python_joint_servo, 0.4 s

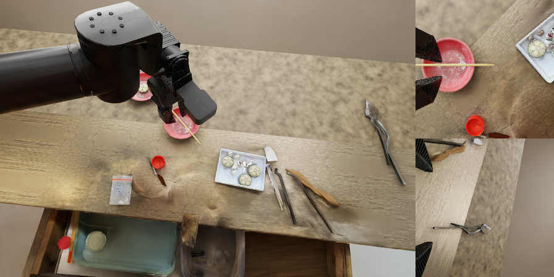R joints 24 -23 -70 -152 5 76 97, 261 -437 167, 74 32 -59, 37 -93 -3, 95. L joints 70 137 67 -105 11 14 -76, 460 149 68, -1 1 -100, -70 71 1, 22. Camera 172 39 654, 37 4 -93, 10 -99 0
right.servo_j([0.411, -0.400, -1.229, -2.659, 0.092, 1.323, 1.687])
right.gripper.move(0.095)
left.servo_j([1.215, 2.395, 1.177, -1.840, 0.199, 0.245, -1.329])
left.gripper.move(0.022)

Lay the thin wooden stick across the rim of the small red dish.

left.servo_j([1.120, 2.315, 1.212, -1.986, 0.242, 0.308, -1.395])
left.gripper.move(0.057)
